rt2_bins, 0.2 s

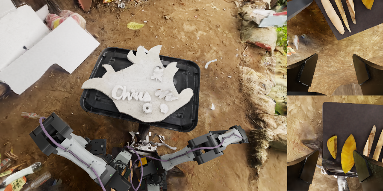R -199 48 -130, -61 6 -79, 11 99 -2, 84. L -152 265 17, 7 -5 -100, -62 -79 0, 86. Camera -137 146 910, 43 -8 -90, -8 -100 5

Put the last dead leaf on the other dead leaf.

0 128 128 133 129 128 129 0 128 128 128 128 128 128 1
